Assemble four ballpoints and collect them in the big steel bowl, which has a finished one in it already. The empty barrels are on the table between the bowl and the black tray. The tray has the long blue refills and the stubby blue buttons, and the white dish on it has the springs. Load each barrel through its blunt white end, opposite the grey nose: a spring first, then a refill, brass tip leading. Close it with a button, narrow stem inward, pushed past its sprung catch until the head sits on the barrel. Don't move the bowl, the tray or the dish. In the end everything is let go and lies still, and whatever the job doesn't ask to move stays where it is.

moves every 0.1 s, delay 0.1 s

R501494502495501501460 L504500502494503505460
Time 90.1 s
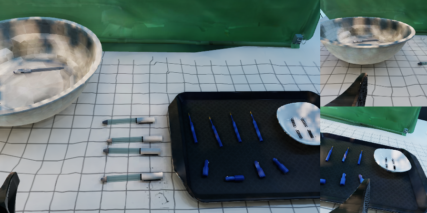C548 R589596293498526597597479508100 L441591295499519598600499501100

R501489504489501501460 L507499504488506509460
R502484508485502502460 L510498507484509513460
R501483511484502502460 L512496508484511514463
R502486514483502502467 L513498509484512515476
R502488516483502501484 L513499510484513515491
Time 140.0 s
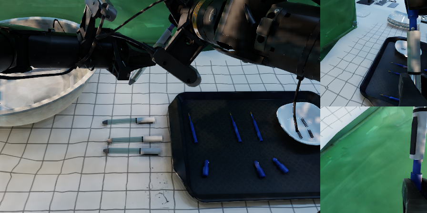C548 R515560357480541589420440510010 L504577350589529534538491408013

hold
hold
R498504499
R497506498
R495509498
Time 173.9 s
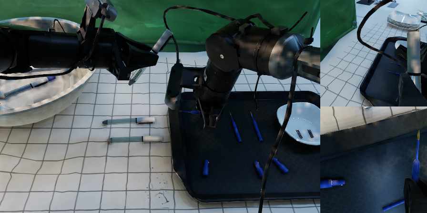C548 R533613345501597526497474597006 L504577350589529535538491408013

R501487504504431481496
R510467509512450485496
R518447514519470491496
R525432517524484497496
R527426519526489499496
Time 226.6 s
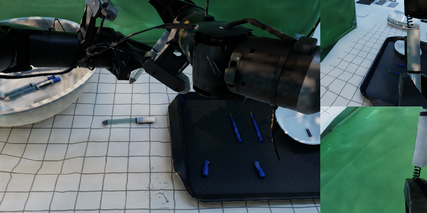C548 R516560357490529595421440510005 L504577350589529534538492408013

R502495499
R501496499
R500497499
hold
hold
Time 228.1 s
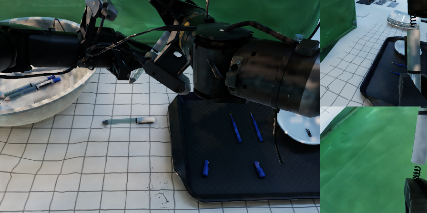C548 R516560356490528596421439510005 L504577350589529534538492408013

R498504499
R497504499
R497504499
R497505499
R497505500
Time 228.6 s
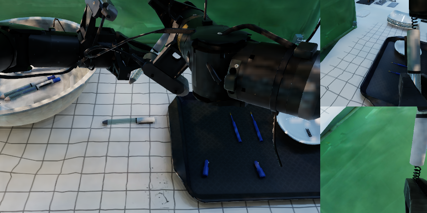C548 R515560355490527596421439510005 L504577350589529534538492408013

R496506500
R495508499
R494510499
R494511499
R495511500
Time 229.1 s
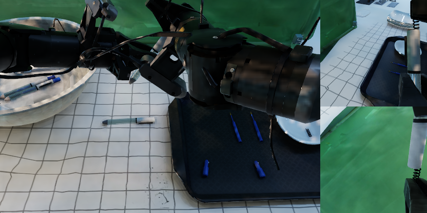C548 R514560355491527596422439510005 L504577350589530534538492408013

R495510500
R495510500
R495509499
R495509499
R495509499
R495508499
R496508499
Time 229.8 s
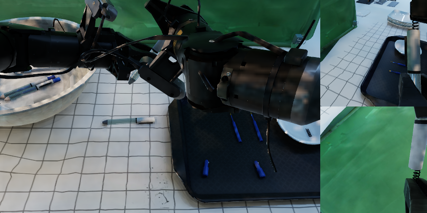C548 R514561355491527596421439510005 L504577350589530534538492408013

R496506499
R496505499 L501498499
R497505499 L501498499
R498504499 L501498499
R498503499 L501498500
R498503499 L501497500
R498503499 L500497500
R499503500 L500498500
R499502500 L500498500
R499502499 L500498500
R499502500 L500497500
L501498500
L501498500
L500498500
R504495502 L500498501
R508490504 L500498500
R512485506
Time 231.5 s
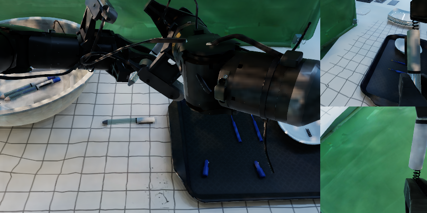C548 R514563355491528596421440511005 L504578350589530534538492408013

R516478508
R522472509502502501496 L500502500
R525469510503503502496 L499502501
R522473508504504502496 L499502500
R520477507505506502496 L499503500
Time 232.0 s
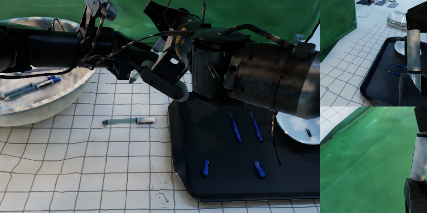C548 R513563355485532594419442507005 L504576350589529534538492408013

R518480506505506502496 L500504500
R517482506505506502496 L500503500
R516485505505506502496 L500503500
R516484505504506501496 L500503500
R517484506504506501496 L500503500
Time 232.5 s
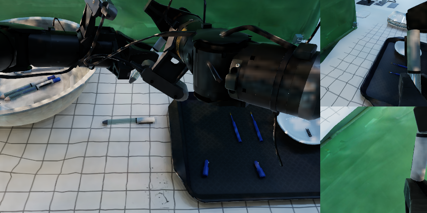C548 R513563355485531594420440507005 L504576350589529535538492408013

R517484506504506500496 L500503500
R517483506504506501496 L500502500
R517484506504506501496 L499502500
R517483506504506500496 L499502500
R515485505503505500497 L500502500
R514486505503505500496
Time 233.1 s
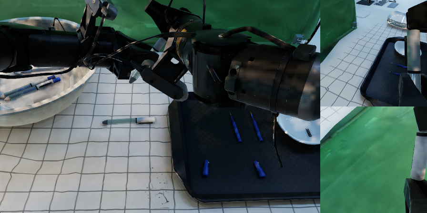C548 R513563355486531594420440508005 L504576350589529534538492408013

R513486505503504500496
R509490504502502501497
R504495502
R496498499
R493499497
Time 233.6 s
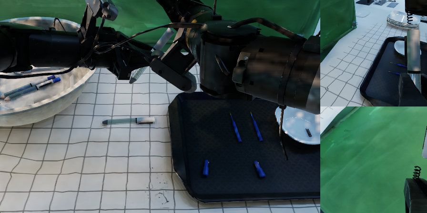C548 R519559357492528596421440511005 L504577350589529534538492408013

R493500498
R494500498
R496500498
R497500499
R498500499
R498501499
hold
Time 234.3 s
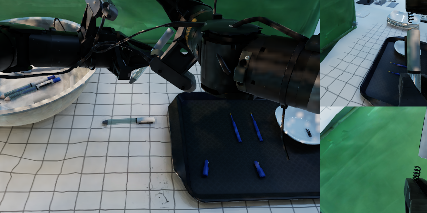C548 R518559357491528596421440510005 L504577350589529534538492408013

hold
R497502498
R494502497
R494503497
R496503498
R499503500
R500503501
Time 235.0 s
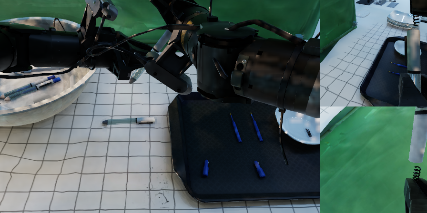C548 R515559355489528595421439508005 L504577350589529534538492408013

R501503502
R501503502
R501503502
R501503502
R501502501
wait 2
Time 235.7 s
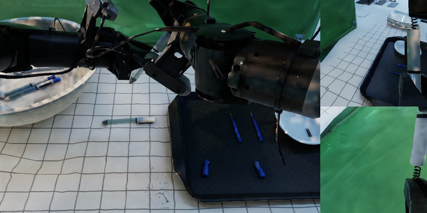C548 R515560355490528595421440509005 L504577350589529534538492408013

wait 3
R500501501
R500502501
R500503501
R500502501
R499503500
